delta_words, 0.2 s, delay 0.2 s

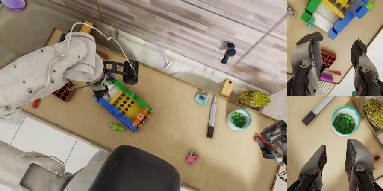R 382 852 46, -35 75 55, 83 -2 55, 27. L -122 827 202, 14 99 -7, 0 -7 -100, 38. Camera 1060, 0 98 21, 100 0 0

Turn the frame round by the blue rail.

R right 0 tipaway 0 open 1 L right 4 down 8 near 21 cw 17 tipright 4 open 1
